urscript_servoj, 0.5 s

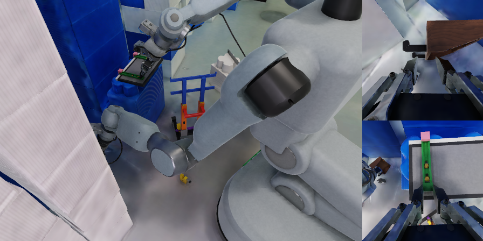R joints 30 85 -75 82 139 -26 52, 564 161 394, 44 23 -87, 47 -88 0, 18. L joints 38 -71 -24 -52 -72 17 -62, 538 495 81, 19 46 -87, 93 -38 0, 33. Camera -143 566 1000, 50 -44 -75, -66 -75 0
servoj([0.5316, 1.4766, -1.3146, 1.4388, 2.4237, -0.4561, 0.9092]) # right
rq_move(210) # right
servoj([0.6653, -1.2346, -0.4224, -0.9014, -1.2612, 0.2894, -1.0804]) # left
rq_move(171) # left

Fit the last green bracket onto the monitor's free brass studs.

servoj([0.5254, 1.4752, -1.3188, 1.4416, 2.4137, -0.4450, 0.9063]) # right
rq_move(174) # right
servoj([0.6488, -1.2357, -0.4158, -0.8545, -1.2532, 0.2796, -1.0480]) # left
rq_move(169) # left
